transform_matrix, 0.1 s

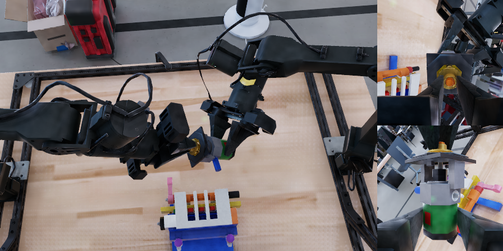R -13 -92 255, -81 48 -34, 58 52 -63, 40. L -26 -21 303, 10 -81 -58, 16 -56 81, 15. Camera -271 -10 904, 44 -3 -90, -8 -100 -1
right matrix: 0.122 0.577 -0.808 -0.013 0.705 0.523 0.480 -0.092 0.699 -0.628 -0.342 0.255; gripper: 0.040
left matrix: 0.981 0.165 0.104 -0.026 0.180 -0.560 -0.809 -0.021 -0.075 0.812 -0.579 0.303; gripper: 0.015

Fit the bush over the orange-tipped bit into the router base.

right matrix: 0.122 0.576 -0.808 -0.013 0.705 0.523 0.479 -0.092 0.698 -0.628 -0.342 0.254; gripper: 0.000
left matrix: 0.982 0.157 0.109 -0.026 0.180 -0.560 -0.809 -0.022 -0.066 0.814 -0.578 0.301; gripper: 0.010
